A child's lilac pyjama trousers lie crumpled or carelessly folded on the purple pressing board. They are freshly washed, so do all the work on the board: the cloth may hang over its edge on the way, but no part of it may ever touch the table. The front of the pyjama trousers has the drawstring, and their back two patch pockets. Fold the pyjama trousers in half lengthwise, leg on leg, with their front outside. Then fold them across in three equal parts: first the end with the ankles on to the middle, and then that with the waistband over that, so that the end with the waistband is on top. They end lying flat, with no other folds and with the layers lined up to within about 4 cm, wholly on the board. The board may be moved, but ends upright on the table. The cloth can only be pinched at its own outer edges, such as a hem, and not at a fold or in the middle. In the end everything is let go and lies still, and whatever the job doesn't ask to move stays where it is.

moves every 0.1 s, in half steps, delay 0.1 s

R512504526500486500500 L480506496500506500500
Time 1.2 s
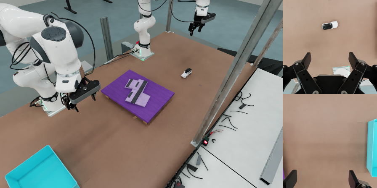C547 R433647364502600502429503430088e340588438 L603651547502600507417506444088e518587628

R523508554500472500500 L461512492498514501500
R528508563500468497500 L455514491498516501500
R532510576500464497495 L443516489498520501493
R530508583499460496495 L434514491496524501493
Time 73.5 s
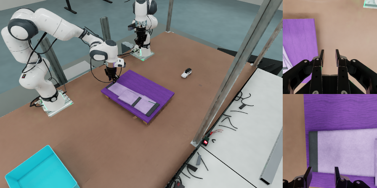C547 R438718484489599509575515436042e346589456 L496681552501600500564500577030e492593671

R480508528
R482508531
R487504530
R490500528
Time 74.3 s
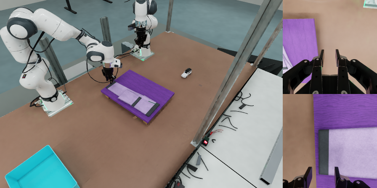C547 R431722488489599508575513436042e344588457 L496681552501600500564500577030e492593671

R497492524
R500490521
R504488520
R506488519
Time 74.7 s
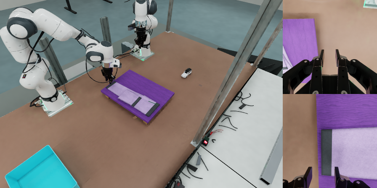C547 R430723489489599508575513436042e343588457 L496681552501600500564500577030e492593671

R506488519
R506488519
R505488517
R505490512
R505494506
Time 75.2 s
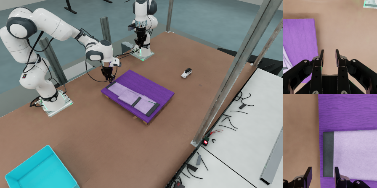C547 R430722491490599508576512436042e343588458 L496681552501600500564500577030e492593671

R504498502
R504500499
hold
hold
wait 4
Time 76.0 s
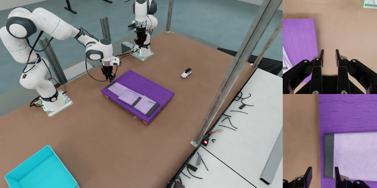C547 R431721492491599508576512436042e342588458 L496681552501600500564500577030e492593671

hold
hold
hold
hold
hold
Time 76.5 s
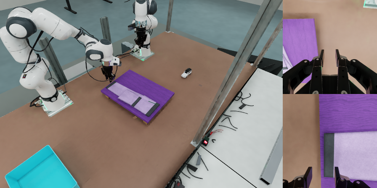C547 R431721491491599508576512436042e342588458 L496681552501600500564500577030e492593671

hold
hold
hold
hold
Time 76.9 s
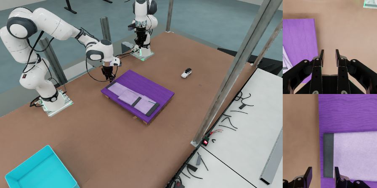C547 R431722491490599508575513435042e343588458 L496681552501600500564500577030e492593671

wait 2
R498520501
R497536503
R497544503
R500548503
R500546503497498497500
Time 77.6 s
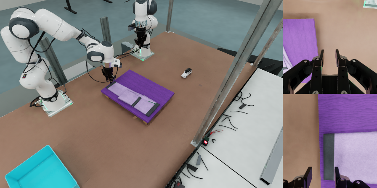C547 R430725492489599508575514435042e346589458 L496681552501600500564500577030e492593671

R498540501
R499532498496496495500
R499524498498496494500
R499520498498496494500
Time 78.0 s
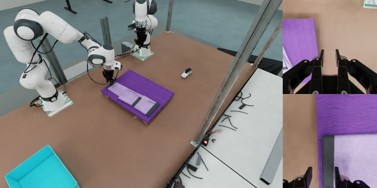C547 R430730492488599509575515435042e350590458 L496681552501600500564500577030e492593671

R497520497498496494500
R496522498496496495500
R495522497496496495500
R495518497495496494480
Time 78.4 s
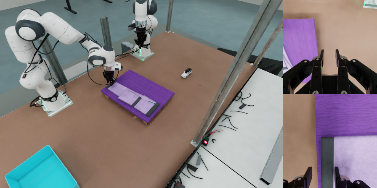C547 R431732493488599509575515435042e352590458 L496681552501600500564500577030e492593671

R497512497496496493480
R497508497496496493480
R495506497495498494500
R495506497496498495500
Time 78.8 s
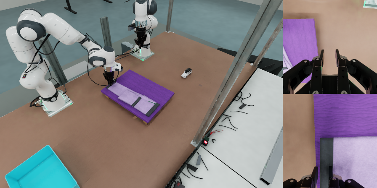C547 R431734493488599509575515436022e353591458 L496681552501600500564500577030e492593671

R493504498
R493504498
R492504499
R490502498
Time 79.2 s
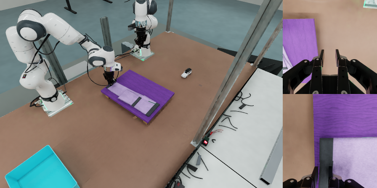C547 R431734492490599508576513436022e352591458 L496681552501600500564500577030e492593671

R490502498
R490502498
R490502498500500500478
R490502498498500501478
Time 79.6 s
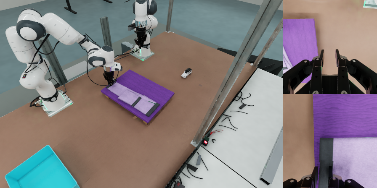C547 R431734492490599508576512436021e352591458 L496681552501600500564500577030e492593671

R490502498498500501479
R498502494500500500488
R499502493500500500488
R499502493500500500488
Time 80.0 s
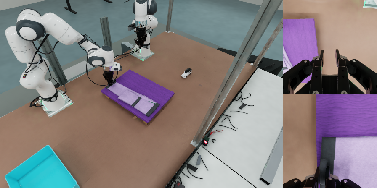C547 R430734493491599507576512437012e351590458 L496681552501600500564500577030e492593671

R499502493
R499502493
R499502493
R499502493
R500502494
R500502494
R500502494
R500502494
R500502494
R500502494
R500502494
R500502494
R500502494
R500502494
R500502494
R500502494
R500502494
R508458488502500506490
R517414480506500510490
R532376470509500513490
R549344465515500514490
R564336460519498513490
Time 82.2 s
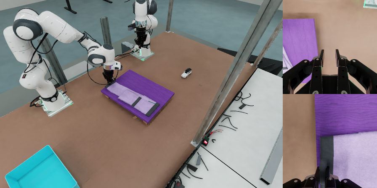C547 R431727489486599507575515436012e349589457 L496681552501600500564500577030e492593671

R572342458520498514490
R581360453520498514490
R591376449520498514490
R593404451522496513490
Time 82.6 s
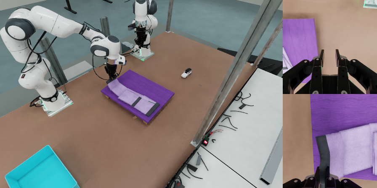C547 R439706480481597512573522436012e345588455 L496681552501600500564500577030e492593671

R595428457522496513490
R593448461520496514490
R596464461520496514490
R599472458520496514490
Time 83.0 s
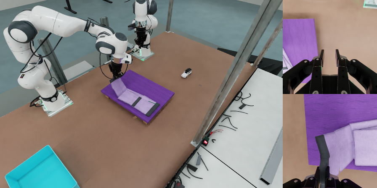C547 R449695471477596516572528436012e352591452 L496681552501600500564500577030e492593671

R600476453519494513490
R600488450519494513490
R598498448518494511490
R597506447518494511490
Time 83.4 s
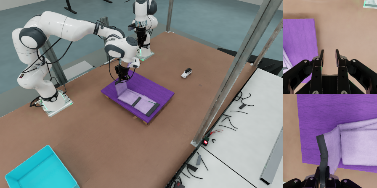C547 R460694463471594521570535437012e365597448 L496681552501600500564500577030e492593671

R593522448516494510490
R590532448515494508490
R575530458514494507490
R566540463511494504490
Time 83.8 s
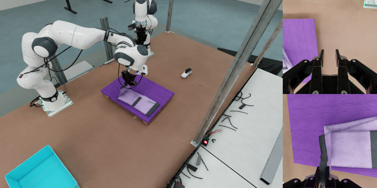C547 R471699455467591525567541439012e377606444 L496681552501600500564500577030e492593671

R559546467510492502490
R544528477508492501490
R540530476506492500490
R539526474506492500490
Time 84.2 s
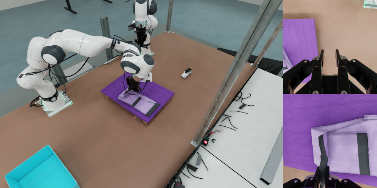C547 R477708452466590528566544439012e385615441 L496681552501600500564500577030e492593671

R539526474506492500490
R533516479507492499490
R530514479507492499490
R527510482506494500490
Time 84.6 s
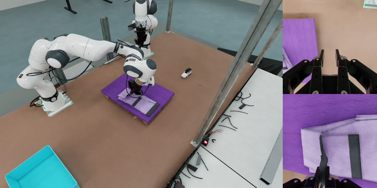C547 R480714449466590528567544440012e389620440 L496681552501600500564500577030e492593671

R525508480506494500490
R524506482506494500490
R522506483506492500490
R521506484507492499490
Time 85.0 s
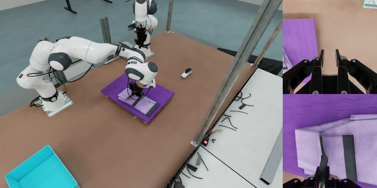C547 R482717448465590528566544440012e391623439 L496681552501600500564500577030e492593671

R521506484507492499490
R521504484507494499490
R518500487504494499490
R516494488504494499490
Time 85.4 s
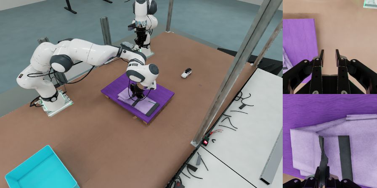C547 R483719447465589528566545440012e393625439 L496681552501600500564500577030e492593671

R513492491504492499490
R512494492504492499490
R512494492506492500490
R512494492506492500490
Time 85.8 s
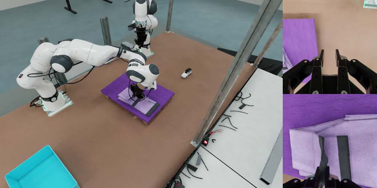C547 R483719447465589528566545440012e393626439 L496681552501600500564500577030e492593671

R513494491504494499490
R517492493
R516490494
R510490496
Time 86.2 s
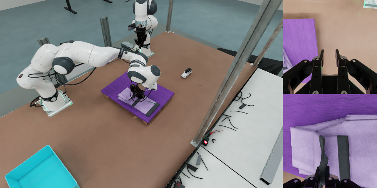C547 R484719446464589529568546443012e394628438 L496681552501600500564500577030e492593671

R504492499
R500494500
R498494501
R496496501
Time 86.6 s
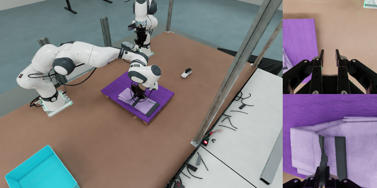C547 R485719446465589529569546443012e395629438 L496681552501600500564500577030e492593671

R496496501
R496496501
R496496501
R496496501
R496498501
R497498503
R497498503
R497498503500502500518
R497498503500502500518
R496498501500502500518
R496498501500502500508
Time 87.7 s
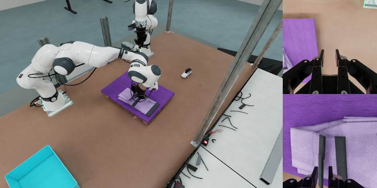C547 R485718445465589529569546443026e395629438 L496681552501600500564500577030e492593671

R497500503
hold
hold
hold
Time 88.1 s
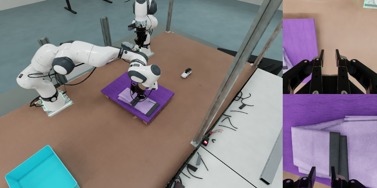C547 R484718445464589529568546443030e394628438 L496681552501600500564500577030e492593671

R504502502
R504502502
R504500502
R513474494
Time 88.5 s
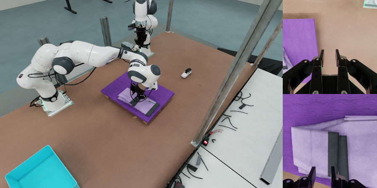C547 R484718445464589529568546443030e394628438 L496681552501600500564500577030e492593671

R522450486
R539454474492500488500
R553468464483498480500
R559488459475498471505
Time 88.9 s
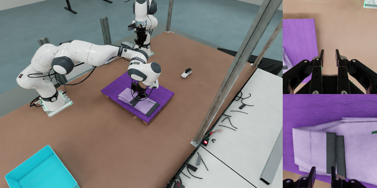C547 R488713444468591528569542442030e394627438 L496681552501600500564500577030e492593671

R560502453467498468505
R554508453464496468508
R547508454462496469500
R544506453462496469505
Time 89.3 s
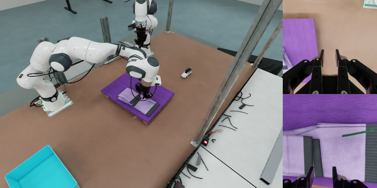C547 R499713438485598517575522437036e392623440 L496681552501600500564500577030e492593671

R544504453462496469500
R547512451466496474500
R549518452473496478500
R539518460480498486500
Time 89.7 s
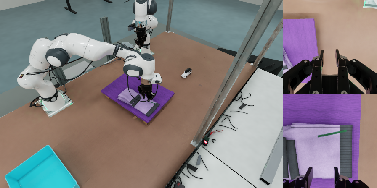C547 R507714431502600502577499436040e389619442 L496681552501600500564500577030e492593671

R538522461485498492500
R538524467487498498500
R542528472489498499500
R544528475492496499500
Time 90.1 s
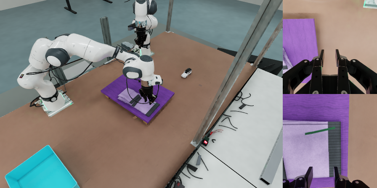C547 R510716427507600497576493435040e389619442 L496681552501600500564500577030e492593671

R547526478492496499500
R545524479492496499500
R543520479492496499500
R540518479493496501500
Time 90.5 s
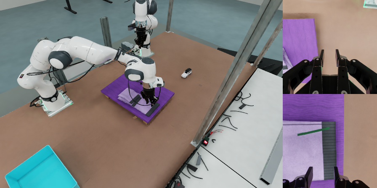C547 R513719425507600497576492435040e392623441 L496681552501600500564500577030e492593671

R538516477493494501500
R533516479491494502500
R527514482493494504500
R522510486493494504500
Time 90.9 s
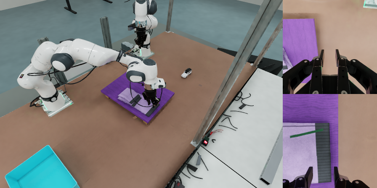C547 R516720423508600496575491435040e393626441 L496681552501600500564500577030e492593671

R518508487493494504500
R516506488493494504500
R514506488493494504500
R519502491496494501500
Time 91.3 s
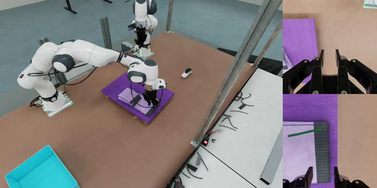C547 R516722423507600495576492435040e395628441 L496681552501600500564500577030e492593671

R523494496496496498500
R523484499496496495500
R518476500
R510478499
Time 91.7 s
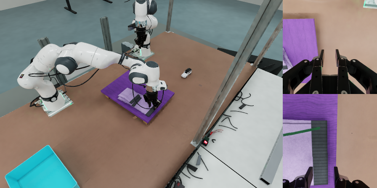C547 R517724422506600493577491437040e396631441 L496681552501600500564500577030e492593671

R502486499
R497494497
R493500498
R494500500
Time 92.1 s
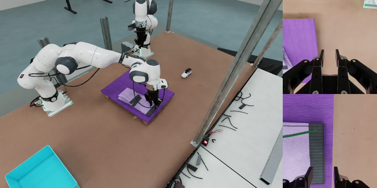C547 R519721422507599493577490437040e397631441 L496681552501600500564500577030e492593671

R493500501
R494500502
R494500502
R494500502
R493500501
R494500500
R496498501
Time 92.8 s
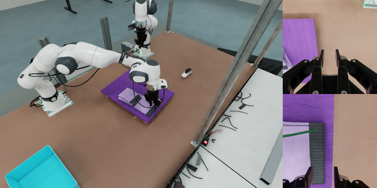C547 R519722422507600493577490437040e396631441 L496681552501600500564500577030e492593671

R497496500
hold
hold
hold
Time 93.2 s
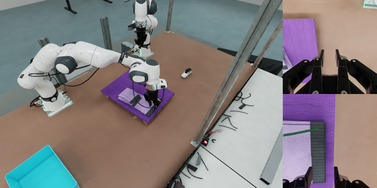C547 R518721422507600493577490437040e396631441 L496681552501600500564500577030e492593671

hold
R503502500
R504502499
R503502500
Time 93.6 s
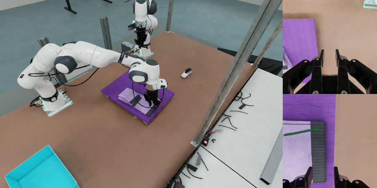C547 R518721422507600493577490437040e396630441 L496681552501600500564500577030e492593671

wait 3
R503520503
R504536505503498500500
R505546506
R507550505
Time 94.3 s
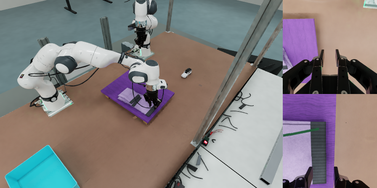C547 R518723422507600493577490438040e396630441 L496681552501600500564500577030e492593671

R510546505
R511540504
R511532504
R511524504
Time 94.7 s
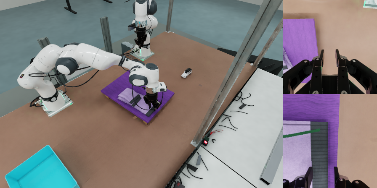C547 R517729422507600493578491438040e397632441 L496681552501600500564500577030e492593671

R511522504
R510524502
R511526501
R511524501
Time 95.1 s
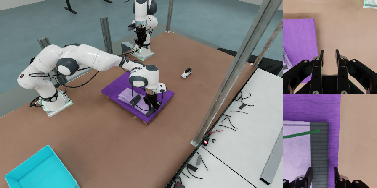C547 R518731422507600493578491438040e397633441 L496681552501600500564500577030e492593671

R511520501502498499482
R511514501502498499482
R511510501502498499483
R508508501
